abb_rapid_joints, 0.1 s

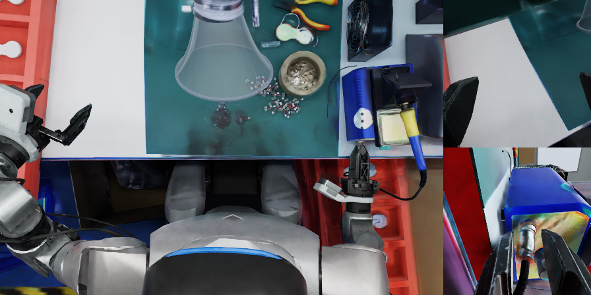R joints 23 -12 -18 35 -91 -29 -63, 145 -271 22, 100 -4 -2, 1 -5 100, 21. L joints 1 50 48 -41 -2 81 -81, 229 272 203, 71 -34 -61, -40 -91 4, 82. Camera 152 3 734, 0 3 -100, 0 -100 -3
T_ROB_R: MoveAbsJ [23.0,-12.4,-18.0,35.3,-91.1,-29.2,-62.9], vmax, fine, tool0;
T_ROB_R: g_MoveTo 21.4;
T_ROB_L: MoveAbsJ [1.2,49.7,48.0,-40.8,-1.5,81.4,-81.1], vmax, fine, tool0;
T_ROB_L: g_MoveTo 82.2;

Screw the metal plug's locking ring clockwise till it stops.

T_ROB_R: MoveAbsJ [22.7,-12.8,-18.0,35.3,-91.1,-29.6,-62.8], vmax, fine, tool0;
T_ROB_R: g_MoveTo 15.6;
